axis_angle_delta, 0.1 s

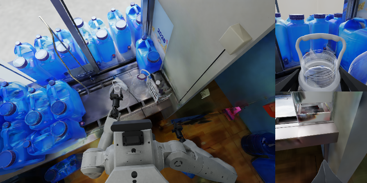R 236 -403 81, 95 14 -28, 15 -99 0, 0. L 523 117 389, 99 -11 -3, -11 -99 1, 59. Camera 73 -28 1518, 34 -2 -94, -9 -100 -1

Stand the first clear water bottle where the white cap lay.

right position: 0.0 0.0 0.0
left position: -0.2 -0.5 -0.8; rotation: 0.63 0.78 -0.04 1.4; gripper: 1.8
